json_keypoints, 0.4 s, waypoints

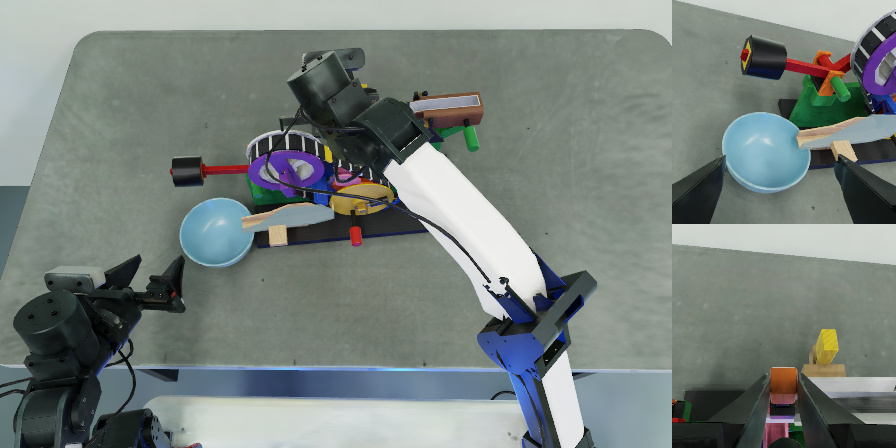R 456 14 280, 76 7 -65, 10 -99 1, 16. L 239 271 201, 87 -24 -44, -12 -95 29, 69. Camera -2 7 851, 43 2 -90, 2 -100 -1
{"right": {"points": [364.8, 5.4, 357.3, 454.0, 31.4, 279.3, 457.6, -4.2, 279.7]}, "left": {"points": [134.9, 299.6, 253.7, 233.7, 228.3, 214.4, 244.1, 313.2, 188.3]}}

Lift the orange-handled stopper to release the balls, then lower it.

{"right": {"points": [365.0, 5.3, 347.5, 454.8, 23.6, 269.4, 456.8, 3.7, 269.6]}, "left": {"points": [135.0, 300.0, 254.1, 233.8, 228.5, 214.8, 244.2, 313.6, 188.6]}}
